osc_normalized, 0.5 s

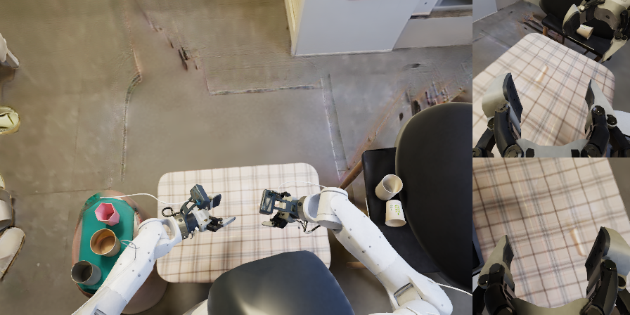R 401 -71 182, 23 68 -69, 96 -29 3, 89. L 412 53 198, 38 -90 -21, -87 -42 24, 82. Camera 58 41 1375, 41 -2 -91, -7 -100 -1

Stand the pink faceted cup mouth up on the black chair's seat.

[0.000, 0.000, 0.000, 0.000, 0.000, 0.000, -0.41, 0.013, 0.386, -0.097, 0.112, 0.057, 0.173, -0.49]
